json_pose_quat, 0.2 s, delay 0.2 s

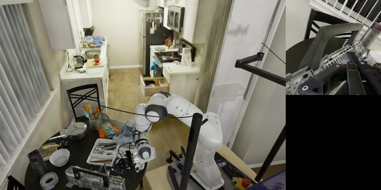R 277 551 223, 10 98 -18, 90 -1 44, 2. Camera -521 617 1291, 80 -32 -51, -37 -93 0
{"arm": {"position": [0.277, 0.551, 0.223], "rotation": [0.308, -0.436, -0.633, -0.561], "gripper": 0.002}}

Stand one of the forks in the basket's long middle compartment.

{"arm": {"position": [0.276, 0.553, 0.225], "rotation": [0.309, -0.434, -0.632, -0.562], "gripper": 0.000}}
